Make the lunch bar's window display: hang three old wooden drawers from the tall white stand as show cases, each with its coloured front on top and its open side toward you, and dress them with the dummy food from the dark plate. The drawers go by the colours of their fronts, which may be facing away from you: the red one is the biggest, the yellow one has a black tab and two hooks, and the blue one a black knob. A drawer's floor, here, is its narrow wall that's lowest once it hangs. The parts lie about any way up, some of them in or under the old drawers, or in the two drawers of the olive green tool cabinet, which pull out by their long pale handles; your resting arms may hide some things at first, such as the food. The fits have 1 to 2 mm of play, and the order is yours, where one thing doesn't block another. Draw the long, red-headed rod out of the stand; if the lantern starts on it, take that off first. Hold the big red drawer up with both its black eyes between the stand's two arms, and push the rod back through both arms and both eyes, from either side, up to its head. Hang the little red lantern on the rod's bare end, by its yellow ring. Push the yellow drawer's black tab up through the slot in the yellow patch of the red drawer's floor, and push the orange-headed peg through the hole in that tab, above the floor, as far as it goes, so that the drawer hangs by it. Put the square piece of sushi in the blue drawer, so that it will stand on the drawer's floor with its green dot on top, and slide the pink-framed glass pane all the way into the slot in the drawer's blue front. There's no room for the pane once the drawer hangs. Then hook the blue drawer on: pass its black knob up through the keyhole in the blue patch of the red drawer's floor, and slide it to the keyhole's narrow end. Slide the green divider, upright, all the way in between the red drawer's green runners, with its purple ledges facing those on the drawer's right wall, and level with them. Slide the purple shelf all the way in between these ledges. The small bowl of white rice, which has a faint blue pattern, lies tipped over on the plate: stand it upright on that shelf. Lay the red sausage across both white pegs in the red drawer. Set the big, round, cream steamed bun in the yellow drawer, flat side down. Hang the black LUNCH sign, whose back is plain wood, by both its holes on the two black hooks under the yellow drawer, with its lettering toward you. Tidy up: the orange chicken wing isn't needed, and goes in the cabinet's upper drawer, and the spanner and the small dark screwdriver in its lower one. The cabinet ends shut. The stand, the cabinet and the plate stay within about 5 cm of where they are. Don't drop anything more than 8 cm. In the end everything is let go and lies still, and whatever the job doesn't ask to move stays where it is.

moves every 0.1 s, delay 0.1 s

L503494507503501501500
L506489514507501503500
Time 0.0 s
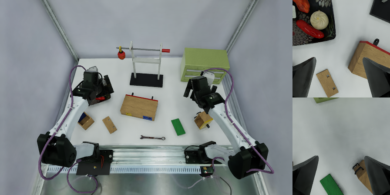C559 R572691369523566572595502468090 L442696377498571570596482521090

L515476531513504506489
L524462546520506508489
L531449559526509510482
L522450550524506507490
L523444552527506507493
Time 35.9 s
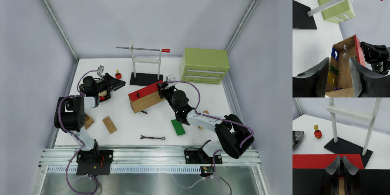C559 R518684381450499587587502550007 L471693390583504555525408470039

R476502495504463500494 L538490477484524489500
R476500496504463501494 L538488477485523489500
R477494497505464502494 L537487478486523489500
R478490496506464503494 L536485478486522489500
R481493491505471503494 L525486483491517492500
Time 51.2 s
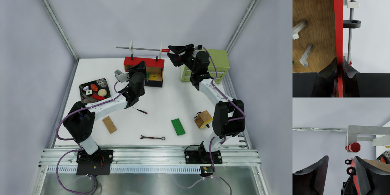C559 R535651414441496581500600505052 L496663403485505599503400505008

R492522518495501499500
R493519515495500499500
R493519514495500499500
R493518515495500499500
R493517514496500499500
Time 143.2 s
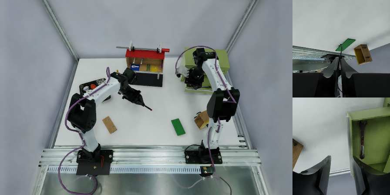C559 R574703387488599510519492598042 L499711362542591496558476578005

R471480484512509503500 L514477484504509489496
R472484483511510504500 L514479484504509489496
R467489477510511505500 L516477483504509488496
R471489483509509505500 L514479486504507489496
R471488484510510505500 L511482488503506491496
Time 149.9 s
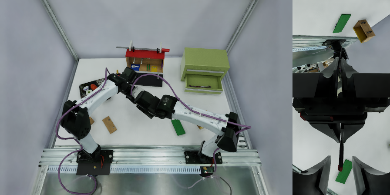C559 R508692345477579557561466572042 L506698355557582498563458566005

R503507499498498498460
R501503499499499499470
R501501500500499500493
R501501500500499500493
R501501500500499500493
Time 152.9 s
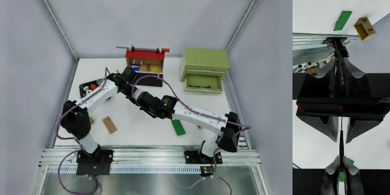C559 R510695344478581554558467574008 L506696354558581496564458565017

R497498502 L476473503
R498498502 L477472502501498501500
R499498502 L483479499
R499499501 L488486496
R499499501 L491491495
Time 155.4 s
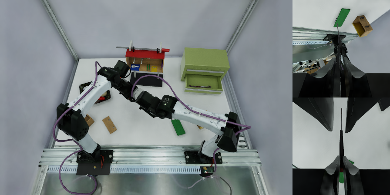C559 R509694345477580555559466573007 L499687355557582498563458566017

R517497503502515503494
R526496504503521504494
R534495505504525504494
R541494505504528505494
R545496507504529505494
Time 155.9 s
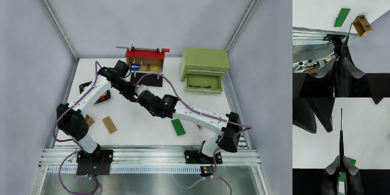C559 R512692347483577561573468560007 L499687355557582498563458566017

R546499508504529504494
R547504513504529504494
R547507516504528503494
R548510520504528503494
R548511524504527504494
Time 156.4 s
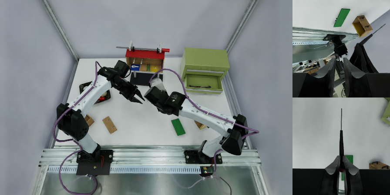C559 R524691355499573568591473531007 L499687355557582498563458566017

R535509516503520503494
R533509518504518503494
R531509520505518504494
R529510519504516503494
R535511522504519503494
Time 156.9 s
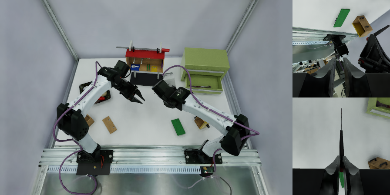C559 R536693364513571569597478505007 L499687355557582498563458566017

R534512524504519503494
R530514520503517502494
R533518522502518502494
R533520522502519502494
R529519519501517501494
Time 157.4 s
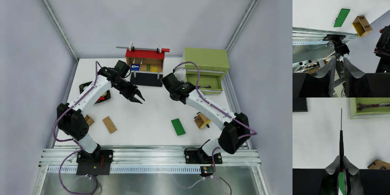C559 R547695375524569568597485481007 L499687355557582498563458566017

R532519520502519502494
R533519521502519502494
R529515519502517502494
R532514522503519502494
R532512524503520503494
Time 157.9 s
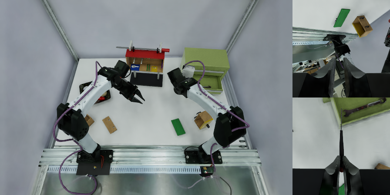C559 R558701384536569562591489459007 L499687355557582498563458566017

R527507522504517503494
R529506524505519503494
R531507524505520503494
R526505521504517503494
R530508523504519503494
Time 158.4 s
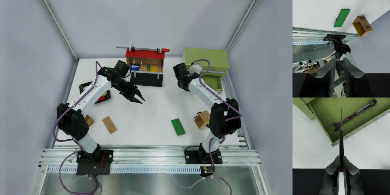C559 R568705394546570555580495440007 L499687355557582498563458566017

R532509523503520503494
R527506519503518502494
R531509519502519502494
R531511514500519502494
R529509513500518502494
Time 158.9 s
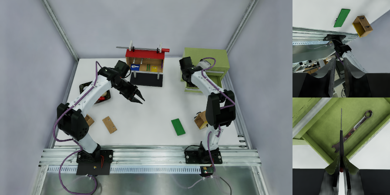C559 R578707405553570548564503423007 L499687355557582498563458566017

R528509510499516501494
R524509505498514500494
R520507504498512500494
R518506502498510500494
R516506499498509499494
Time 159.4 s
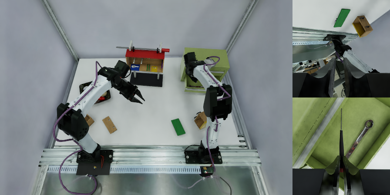C559 R586710414558571540549509413007 L499687355557582498563458566017

R514505496497507499494
R512504497497506498494
R511504497497505498494
R512504498497505498494
R512504499497505498494
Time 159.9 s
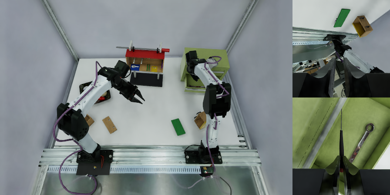C559 R589711416559572537543510410007 L499688355557582498563458566017

R511503499497504498494
R509501498498503498494
R508500497498502498494
R507499497
R506500497
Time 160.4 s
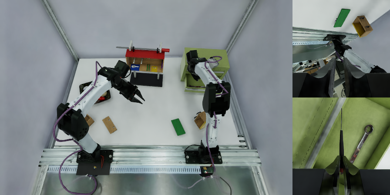C559 R591712416560572534540509409007 L499688355557582498563458566017

R506500497
R505500497
R504500497
R503501497
R501501497
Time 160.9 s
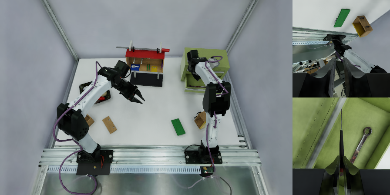C559 R592711417561572533539509408007 L499688355557582498563458566017

R500502497
R500502497
R499502498
R499501499
hold
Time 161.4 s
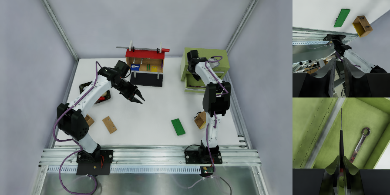C559 R592711416562572532539508408007 L499688355557582498563458566017

hold
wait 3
R499507502502499500494
R499514505
R499523504
R500529502
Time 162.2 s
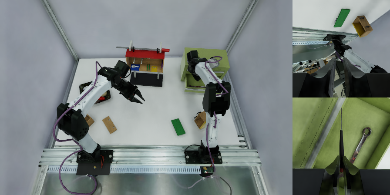C559 R592713416562571533539508408007 L499688355557582498563458566017

R500531501
R500524501
R499520501
R499517500
R499517499
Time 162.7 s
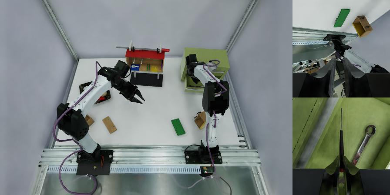C559 R592720417562571533539509408007 L499688355557582498563458566017

R500516497
R500516497
R500516497
R500516497
R500515497498500500494
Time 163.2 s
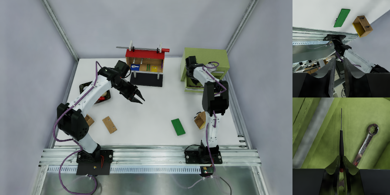C559 R592723417562571534539509408007 L499688355557582498563458566017

R501515496
R501513496
R500510496
R500508496
R500508496
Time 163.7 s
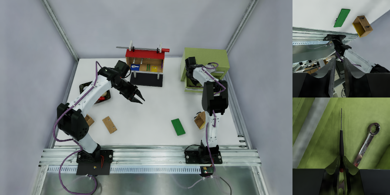C559 R592725417562571533539508408007 L499688355557582498563458566017

R500508496499500500514
R500508496499499500512
R500507497499499500510
R500504498
R499502499
R499502498
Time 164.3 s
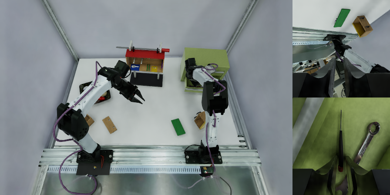C559 R593726416562571533539508408019 L499688355557582498563458566017

R499502498
R499502497
R498502497
R498502497
R498502497
R499502497
R499502497
R499502497
R498502497
R498502497
R498502497
R499502497
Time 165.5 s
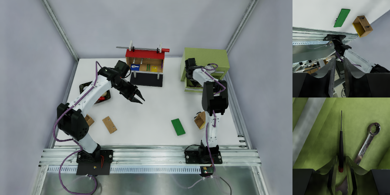C559 R593726417562570534540509409018 L499688355557582498563458566017

R499502498
R499501499
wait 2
R497499498
R494498496
R491493493499501500500
R488489490
R481479487499501499500
R475469487500500499500
R478453485502495497500
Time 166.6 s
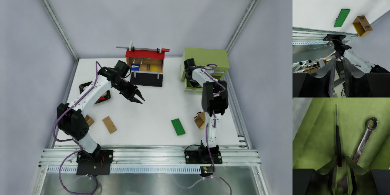C559 R590726413561573531540506408018 L499688355557582498563458566017

R482438481503490495500
R497421477506484492500
R511414479509480490500
R520428484512478489500
R521444492514477489500
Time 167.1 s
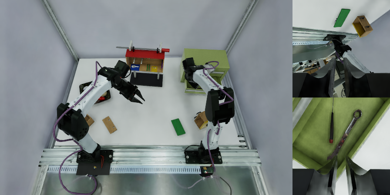C559 R585710401557573538555501416017 L499688355557582498563458566017

R521476496515479489500
R519497501515480489500
R513500510516484491500
R511500516517487493500
R511496521519489494500
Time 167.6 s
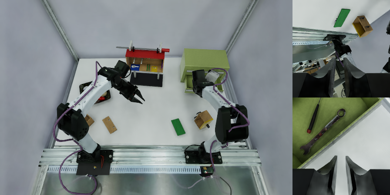C559 R591714388550570551574495433017 L499688355557582498563458566017

R512497518519490494500
R513498518517492494500
R513495522517494495500
R511486532517496496500
R510481537516499496500
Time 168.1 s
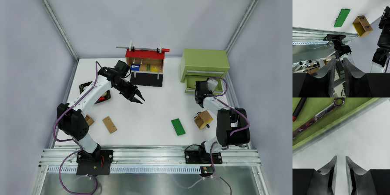C559 R594726384545568558582494443017 L499688355557582498563458566017

R508477546515501497500
R508477550513502497500
R509472561514502497500
R510467568515503497500
R511467571515503497500
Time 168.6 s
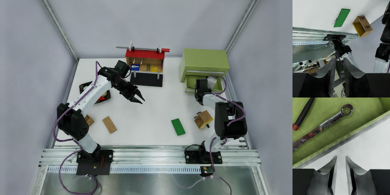C559 R595729391544568559584493446017 L499688355557582498563458566017

R511469569515503497500
R510469557515503497500
R510469552515503497500
R510469548514503498500
R510469549514503498500
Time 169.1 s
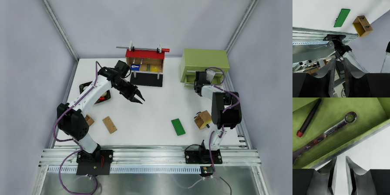C559 R596729405544568559584493446017 L499688355557582498563458566017

R510469547514504498500
R509469543514504497500
R509469540514504497500
R509469536514504497500
R509469535514504497500
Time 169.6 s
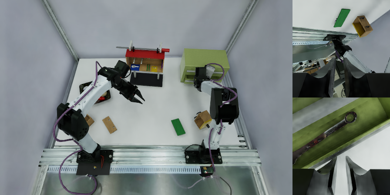C559 R596729412543568559584494446017 L499688355557582498563458566017

R509469535514504497500
R509469536515504497500
R509469535515504497500
R509469536515504497500
R509469535515503497500
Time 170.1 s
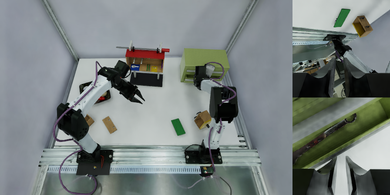C559 R597728414543568559584494446017 L499688355557582498563458566017

R509469534515503497500
R508469532515503497500
R508470531515503497500
R508470531515503497500
R508469531515503497500
R508470530515503497500
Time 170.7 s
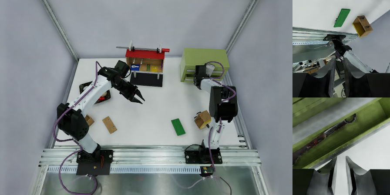C559 R597728415544568559584494445017 L499688355557582498563458566017

R507472526514503498500
R505478517511503498500
R503486510507502499500
R502492505505502499500
R500495503503501500500
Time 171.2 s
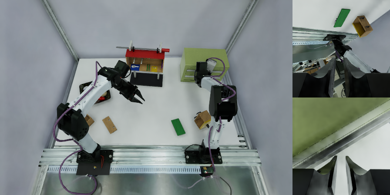C559 R598722421546561565583497444017 L499688355557582498563458566017

R500495503503501500500
R499496502
R499497502
R498497502
R498498501
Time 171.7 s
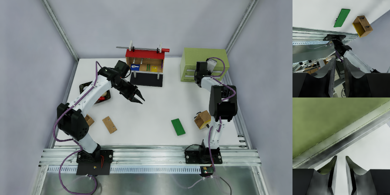C559 R599721422547559565582497443017 L499688355557582498563458566017

R498499501
hold
R498499496
R496498492501499501500
R495498481502499502500
R496499470502499504500
R496498468503497509500
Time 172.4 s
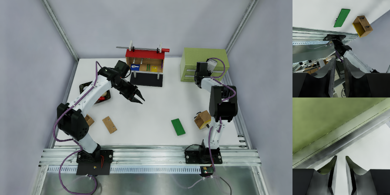C559 R599721421547557567582500442017 L499688355557582498563458566017

R496499472504496515500
R496502482506494520500
R499506486506494524500
R497509488506492526505
R493508490507491528505
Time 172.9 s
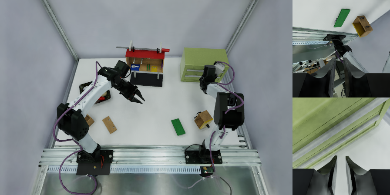C559 R601714416537553576581522445018 L499688355557582498563458566017

R490506490508490528505
R489504490509490528500
R489502490509489528500
R490501491509489528500
R490500491509489528500
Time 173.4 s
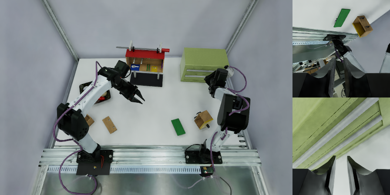C559 R605712416519547586572553456023 L499688355557582498563458566016

R489500491510490529500
R488503490509489529505
R488506490509489529505
R489508491508489529500
R490513491507489530500
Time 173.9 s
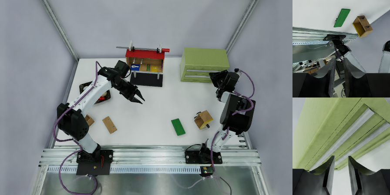C559 R609704416502531595556579473027 L499688355557582498563458566016

R490514491507489530500
R491512490507489530500
R491510490508489530500
R492508490508489529500
R493509490507489528500
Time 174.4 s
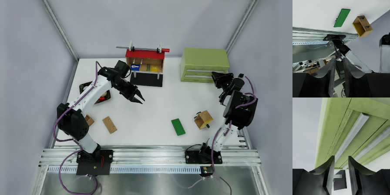C559 R612702415489512599530595491027 L499688355557582498563458566016

R494511490506490527500
R493515491502492522500
R493519492499493517500
R492518493496494512500
R493518493495495508500
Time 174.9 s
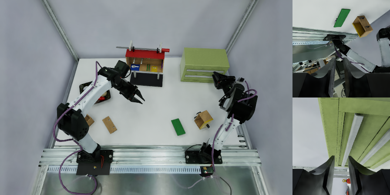C559 R613701414482497598508600505027 L499688355557582498563458566016

R494520494493496506500
R495523495492496505500
R495525495491497505500
R496526495491497505500
R496525496491497505500
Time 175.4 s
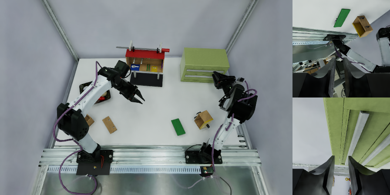C559 R613700414480494598506600507027 L499688355557582498563458566016

R497522496492498505500
R498516498494499504500
R498508499497500502500
hold
hold
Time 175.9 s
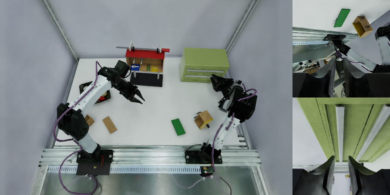C559 R612706413478500598501600500027 L499688355557582498563458566016

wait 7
R501498500
R500499503
R499499505500500500500
R499499512
R499499518499500500500
R498498524
R496496527
R496495525
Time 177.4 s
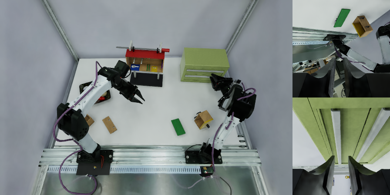C559 R612707416478501598501600499027 L499688355557582498563458566016

R498496522
R499497519
R499496517
R499496514
R499496512
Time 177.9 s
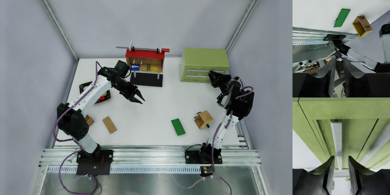C559 R611707421478502598500600498027 L499688355557582498563458566016

R499496510
R499495509
R499495509
R499495508
R499494508502499499473
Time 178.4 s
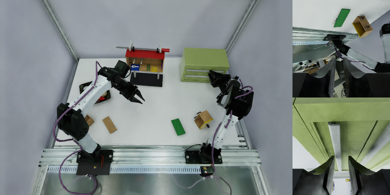C559 R611707422479502598500600498027 L499688355557582498563458566016

R499495507502499499473
R499498504501500499482
R499501503499500500490
R499501502499500500490
R499501502499500500490
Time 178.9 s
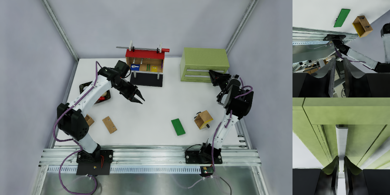C559 R611706423478501598501600500011 L499688355557582498563458566016

R500501499
R500500495
R499501486
R498502477498500500490
R496503463495499500490
R495505450492499501490
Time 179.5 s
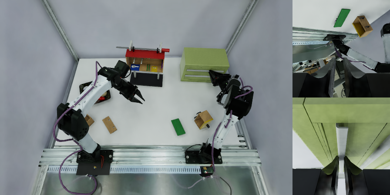C559 R611706422478501598501600499011 L499688355557582498563458566016

R494506445490498501490
R493506448490497501490
R493507456490496501490
R493506461491496501490
R494506465492496501490
